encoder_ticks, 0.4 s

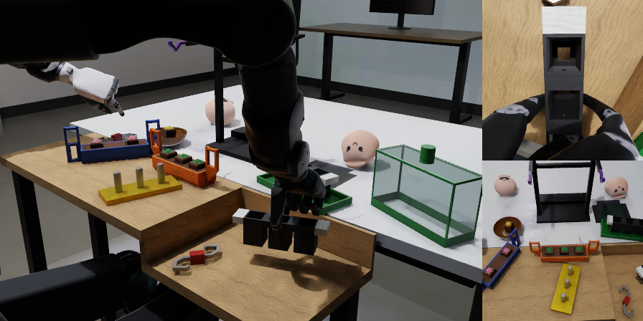R joints -78 -56 128 6 28 2 -19, 452 -303 6, -9 13 -99, 91 42 -3, 35, tips -4 92 169, -5 145 185, -15 93 120, -33 96 122, -55 97 119. L joints -63 63 -85 32 67 -21 41, 535 342 82, 58 14 -81, 24 -97 0, 34, tips -1 109 159, -1 165 168, 8 104 106, 27 105 107, 46 109 110. Camera -155 -801 418, 67 66 -34, 70 -72 -1
1157,1416,3504,2121,2366,2066,1837,35,-4,92,169,-5,145,185,-15,93,120,-33,96,122,-55,97,119,1336,2766,1079,2411,2816,1807,2509,34,-1,109,159,-1,165,168,8,104,106,27,105,107,46,109,110

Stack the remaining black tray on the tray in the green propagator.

1022,1427,3434,2094,2505,2243,1933,0,-4,92,169,-5,145,185,-15,93,120,-33,96,122,-55,97,119,1336,2766,1079,2411,2816,1807,2509,34,-1,109,159,-1,166,168,8,104,106,27,105,107,46,109,110
